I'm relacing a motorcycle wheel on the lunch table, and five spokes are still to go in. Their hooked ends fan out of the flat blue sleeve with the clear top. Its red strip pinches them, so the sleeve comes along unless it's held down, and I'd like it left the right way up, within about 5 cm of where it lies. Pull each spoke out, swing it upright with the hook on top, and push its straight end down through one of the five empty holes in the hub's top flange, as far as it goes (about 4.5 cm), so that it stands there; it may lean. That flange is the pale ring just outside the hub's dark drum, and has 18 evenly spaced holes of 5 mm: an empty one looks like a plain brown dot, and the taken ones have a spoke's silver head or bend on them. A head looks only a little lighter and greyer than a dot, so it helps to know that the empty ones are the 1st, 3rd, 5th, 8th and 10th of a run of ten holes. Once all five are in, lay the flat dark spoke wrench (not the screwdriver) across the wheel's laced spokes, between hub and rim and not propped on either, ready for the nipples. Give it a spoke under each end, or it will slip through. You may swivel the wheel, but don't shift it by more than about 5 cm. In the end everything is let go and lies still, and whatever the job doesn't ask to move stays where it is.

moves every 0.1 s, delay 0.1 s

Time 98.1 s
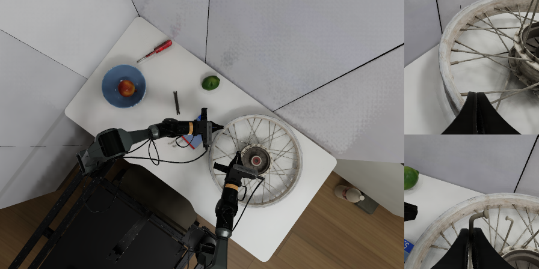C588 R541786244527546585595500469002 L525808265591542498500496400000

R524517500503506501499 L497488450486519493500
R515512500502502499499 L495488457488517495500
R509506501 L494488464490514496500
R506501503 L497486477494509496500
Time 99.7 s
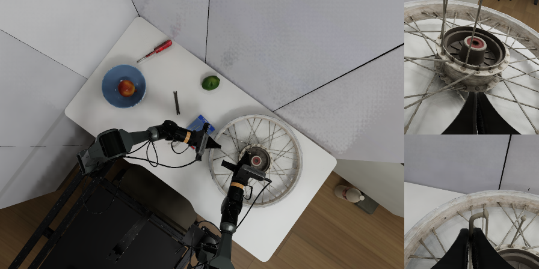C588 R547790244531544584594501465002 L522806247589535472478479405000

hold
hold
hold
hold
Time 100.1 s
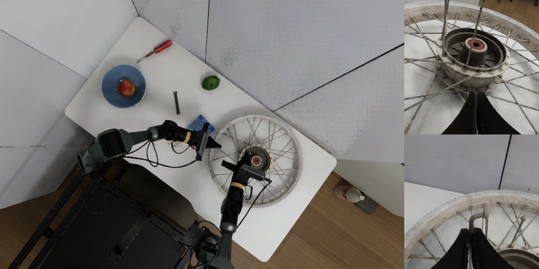C588 R547790244531544584594501465002 L522805248590534472478479405000

R502502500
R505504499
R504504499
R502504500
R500505500
R500506500
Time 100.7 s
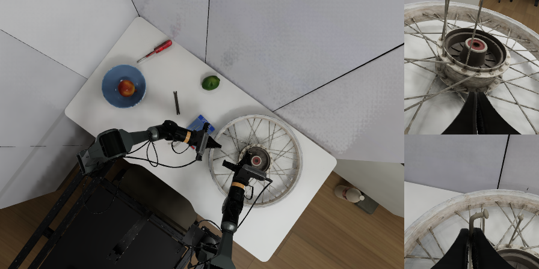C588 R548792244531544584594501465002 L522805248590534472478479405000

R500506499
R500506499
R500504499
R500502500
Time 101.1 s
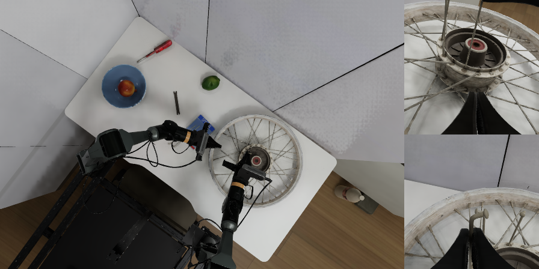C588 R548793244531544584594500465002 L522805248590534472478479405000

hold
hold
R500502499
R500503499
R500503499
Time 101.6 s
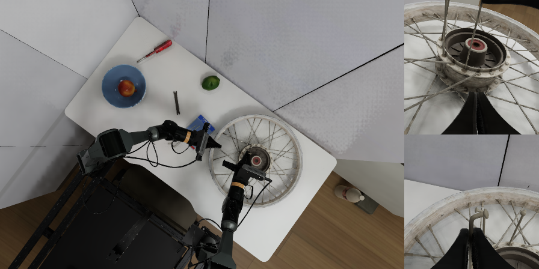C588 R548794244531544584594500465002 L522805248590534472478479405000

R500504500
R500503500501501501499
R500503500501501503499
R500503499500500500499
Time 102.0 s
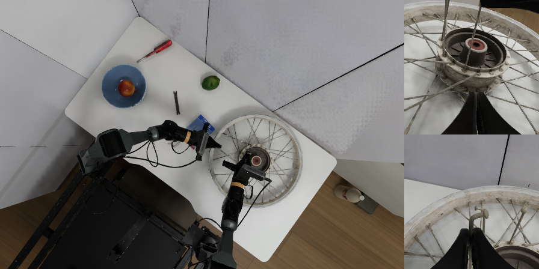C588 R548795244531543584594501465002 L522805248590534472478479405000

R500503499498498497499
R500503499499499499499
R500503499500501502499
R500504500500500500499
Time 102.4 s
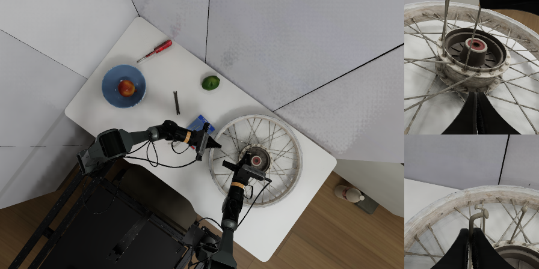C588 R548795243531544584594501465002 L522805248590534472478479405000

R500504500499499497499
R500505500499499498499
R500506499500500500499
R500505499
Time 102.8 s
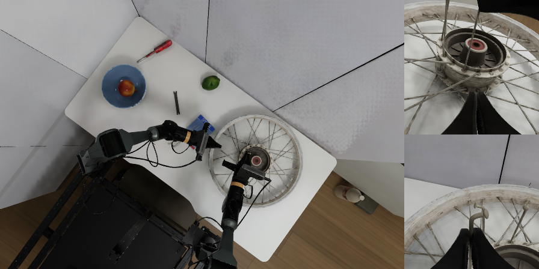C588 R548796244531543585594500465002 L522805248590534472478479405000

R500503499
hold
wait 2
R500505500
R499508501499500499499
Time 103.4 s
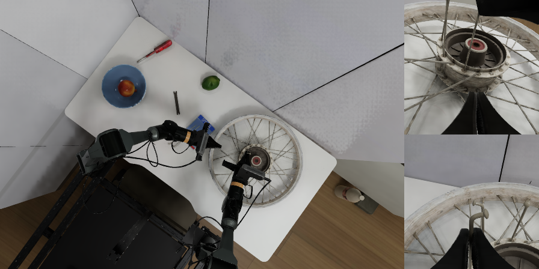C588 R548797243531543585594501465002 L522805248590534472478479405000

R499514501
R499517500499500498499
R499519500499500497499
R498520499499500497499
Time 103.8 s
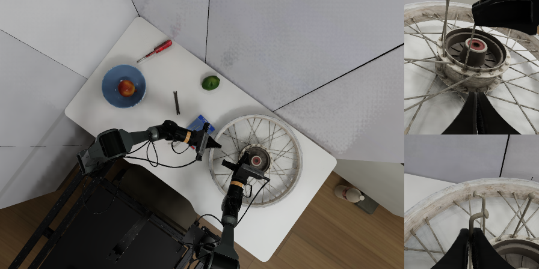C588 R548802244532543584594500465002 L522805248590534472478479405000

R499517499499500497499
R499513499
R499508499
R500505499
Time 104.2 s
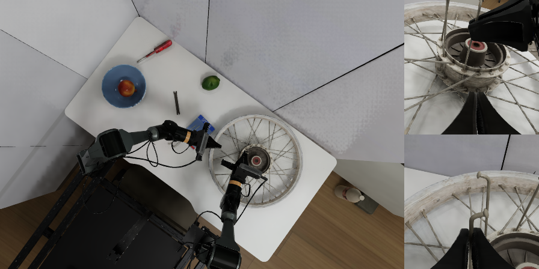C588 R548806244532543584594498465002 L522805248590534472478479405000

R500503499
R500502499
hold
hold
hold
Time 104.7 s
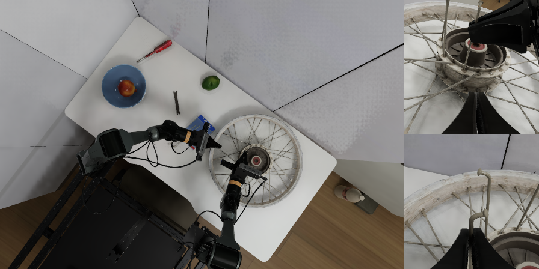C588 R548807244532543584594497465002 L522805248590534472478479405000

hold
hold
hold
R500501499499500500523 L504501511504496500500
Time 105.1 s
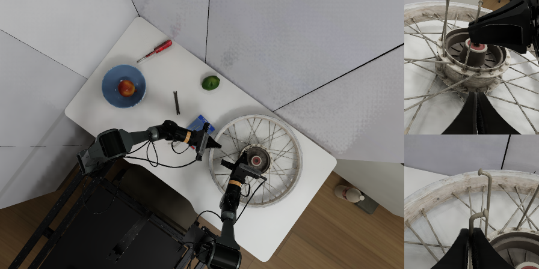C588 R548807244533543584594497465002 L522805248590534472478479405000

R500501500499500500523 L507502523508492501500
R500501500499500500515 L509505544514485504500
L509509560519480507500
R495495488 L503514571522476513500
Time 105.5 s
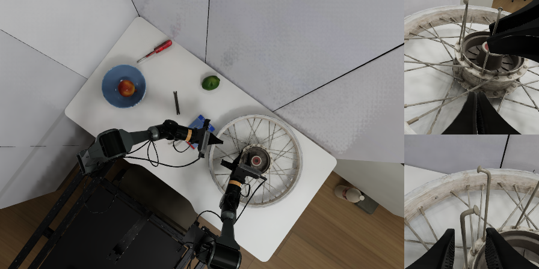C588 R548807243533544584594496465023 L525806257592538486489491401000

R490491476 L496518578522474517500
R478490466497496498500 L483525575520475525500
R467490464494491496500 L472529570516476531500
R456498481488482491500 L465530552510482533500
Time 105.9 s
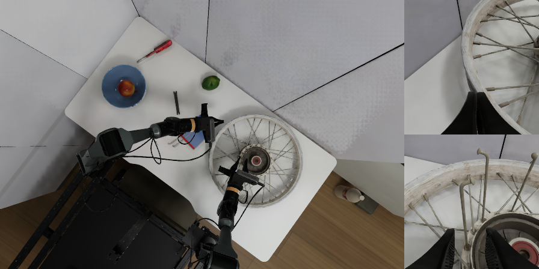C588 R542806234531547583595494468023 L523811281581555521514516402000

R467501494490485493500 L468527528503490528500
R464505506487480490500 L463529515498495531500
R460505511486475488500 L461530492489503533500
R452505515483469484500 L458531475482509536500
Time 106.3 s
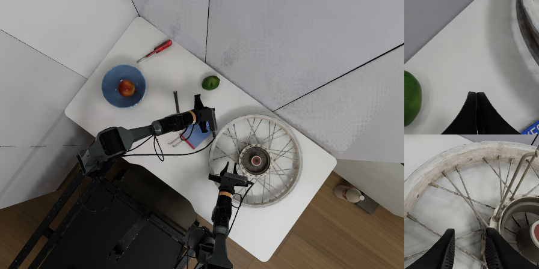C588 R530810232518558579598482491023 L512819289557577529517524404000

R450505515483466482500 L465531461479515530500
R450507513483465482500 L472531455478517523500
R453509511483465482495 L481537463483514514500
R455509510484465481495 L487542472488511509500
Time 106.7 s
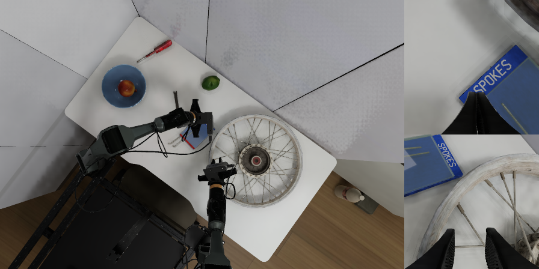C588 R515813236501572570589467533021 L503828277536593504497505400000

R458509509485465480500 L492538485493506505500
R460509509485464479500 L493533492496503504500
R462508509486464479500 L495525496498501502500
R464508509486464478500 L497521498
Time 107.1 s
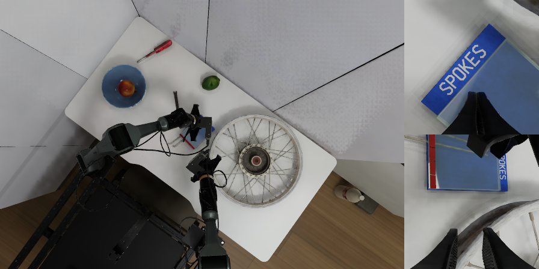C588 R502817238493584554560460569019 L502838274533594497492500400000

R467508509487465478500 L496519498
R470508509488466477500 L496519498
R473508511489466476500 L494517498
R475508512489466475500 L492517497499500504500
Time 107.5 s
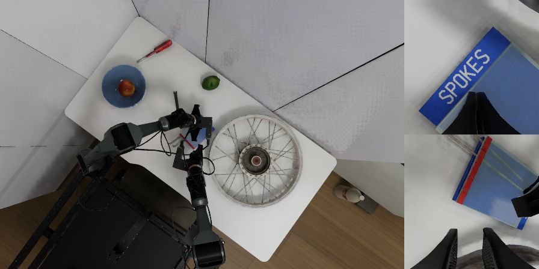C588 R491820241496592538519463591019 L503839274536593498492501400000

R476509514489467474500 L491517496498500504500
R477509515489467473500 L490517496498500505500
R478509517490468472500 L490517496499500505500
R479508518491469472500 L490517496498500505500
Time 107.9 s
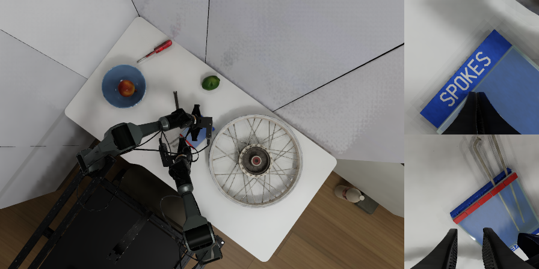C588 R484825246510596526475477594019 L504839274536593498492501400000

R481507518492472473500 L491516497498500504500
R483506517493475474500 L491515497499500504500
R487504513495481479500 L491515496499501504500
R490501511497486483500 L491515496499501504500
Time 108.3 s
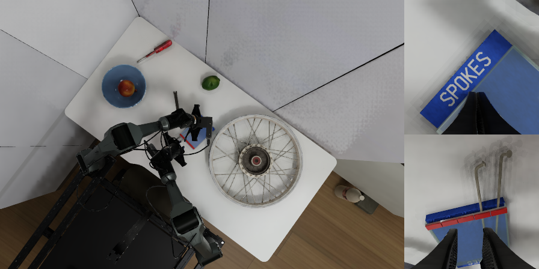C588 R477829251528593523445496583019 L504839274536593498493501400000

R495498507499492489500 L491515497499501504500
R498495505500496494500 L491515497499501504500
R500494503501499497500 L491515497499501504500
R500494503 L491515496499501504500
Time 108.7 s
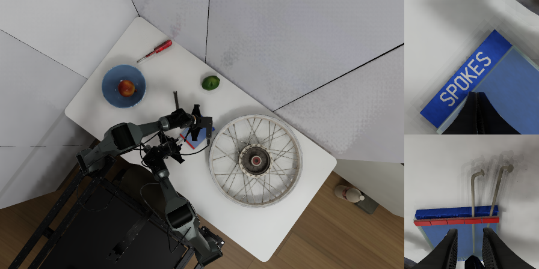C588 R476830253534591523439502579019 L504839274536593498493501400000

R500494502 L491515496499500504500
R499494502 L491515497499500504500
R499495502 L491515497499500504500
R499496501 L491515497499501504500
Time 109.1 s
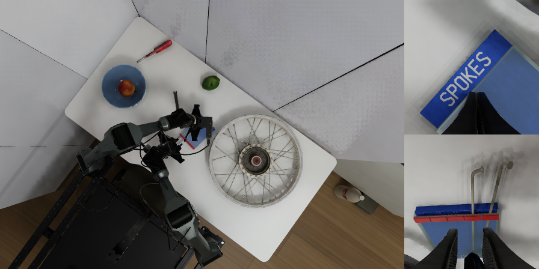C588 R476829253535591524439503579019 L504839274536593498493501400000

R500498501 L491515497499501504500
L491515497499501504500
L491515497499501504500
L491515496499501504500
L491515496499500504500
R502506503500498500500 L491515497499500504500
R504513506500496500500 L491515497499501504500
R506521508500497500500 L491515497499501504500
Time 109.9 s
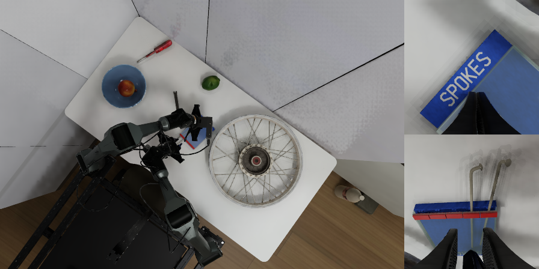C588 R476829253535590525438503578019 L504839274536593498493501400000

R507528507 L491515497499501504500
R508529504 L491515496499501504500
R506527502 L491515496499501504500
R504523501 L491515497499500504500
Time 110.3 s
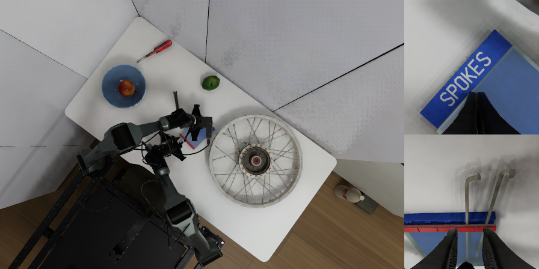C588 R478836255535590525436503577019 L504839274536593498493501400000

R503521500 L491515497499500504500
R503518499 L491515497499501504500
R503515498 L491515497499501504500
R503511498 L491515497499501504500
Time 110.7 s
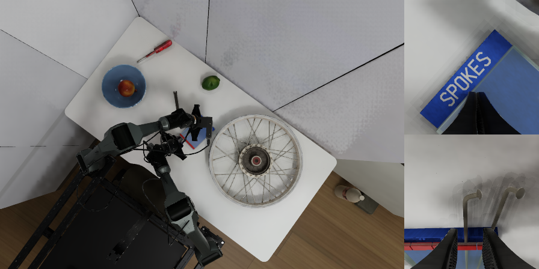C588 R478841256535590526436503577019 L504839274536593498493501400000

R503509498 L491515496499501504500
R503507498 L491515496499501504500
R504507498 L491515496499500504500
R504507498 L491515497499500504500
R503507498 L491515497499501504500
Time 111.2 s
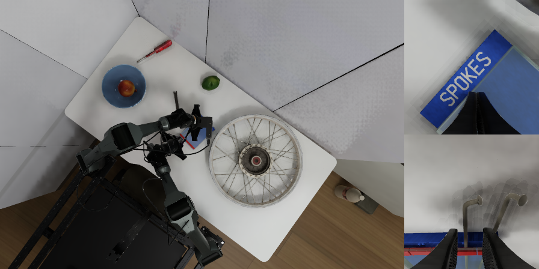C588 R478841256535590526436503577019 L504839274536593498493501400000

R502505498 L491515497499501504500
R502503499 L491515497499501504500
L491515497499501504500
L491515496499501504500
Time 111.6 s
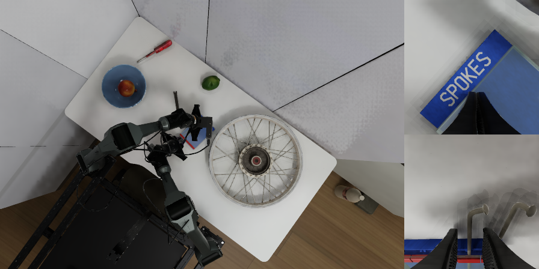C588 R478843255535590525436503577019 L504839274536593498493501400000

L491515496499500504500
L491515496499500504500
L491515497499501504500
R499500500500499500481 L491515497499501504500
R500500500500499500481 L491515497499501504500
R500500500500500500494 L491515497499501504500
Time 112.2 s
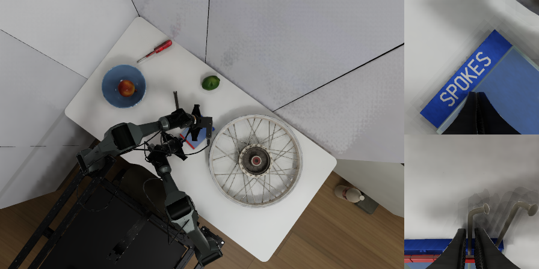C588 R478843255535590525436503577002 L504839274536593498493501400000

L491515496499501504500
L491515496499500504500
L491515496499500504500
R494500495 L491515497499501504500
R488500490 L491515497499501504500
R484500486 L491515497499501504500
R479499481 L491515497499501504500
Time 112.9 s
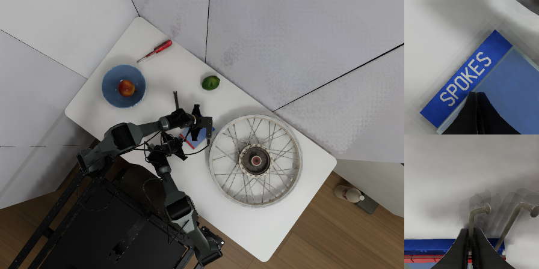C588 R478843255535590526436503577002 L504839274536593498493501400000

R474499478 L491515497499500504500
R471499475 L491515496499500504500
R469498475 L491515496499501504500
R470498475 L491515497499501504500
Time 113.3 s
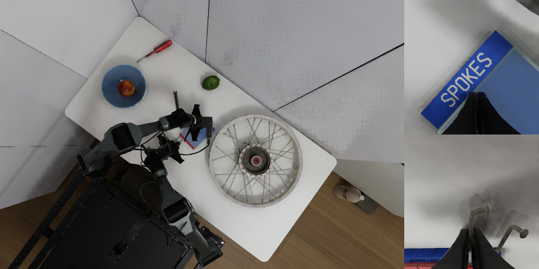C588 R473843251536589527436503577002 L504839275536593498493501400000

R471498476 L490515497498501505500
R472498477 L490515496498501505500
R472498477 L490515495498501505500
R472497477 L490515495498501505500
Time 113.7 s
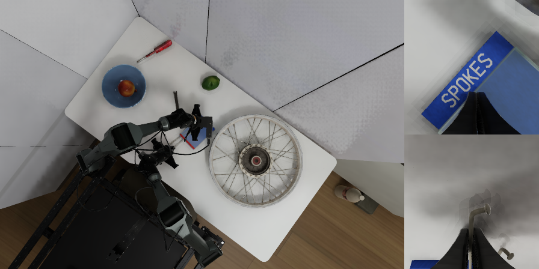C588 R467843245536590526436503577002 L504839275537593498493501400000

R472497477 L490515495498501505500
R473497478 L490515495498501505500
R473497478 L490514495498501505500
R473497478 L490514495498501505500
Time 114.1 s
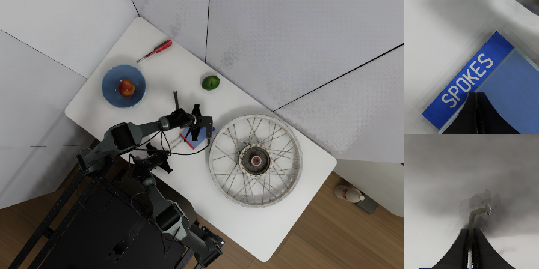C588 R461843240536590526436503577002 L504839275537593498493501400000

R479497483 L490514495498501505500
R485497488 L491514495498501504500
R494497494 L490514495498501505500
R498497497 L490514495498501505500
